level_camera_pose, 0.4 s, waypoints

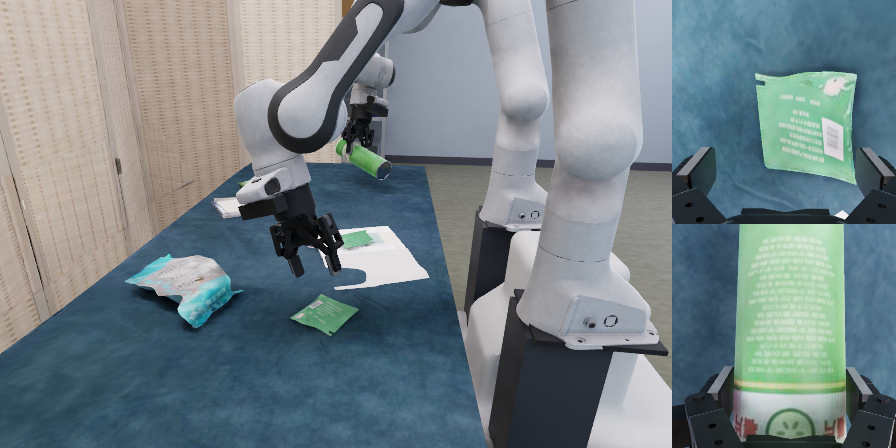R 69 356 1530, -13 94 -33, -67 -33 -66, 62. L -34 381 716, 31 93 -18, -73 36 58, 85. Camera 469, 0 38 93, 100 0 0
R517589633487594467433467434062 L491595429531593482427536558085

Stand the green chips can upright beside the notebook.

R517581619470588463457452423042 L484604411540589477426546550085
